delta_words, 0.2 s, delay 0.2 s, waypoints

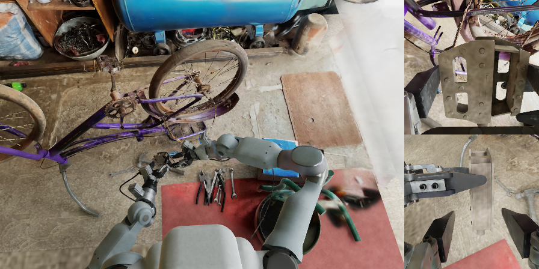R -145 1190 376, -85 52 -9, 16 42 90, 53. L -196 1185 391, 17 38 91, 84 -54 7, 83. Camera 1555, 0 92 40, 100 0 0

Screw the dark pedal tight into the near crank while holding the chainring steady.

R left 12 down 13 tipaway 0 close 42 L right 0 tipaway 0 close 18
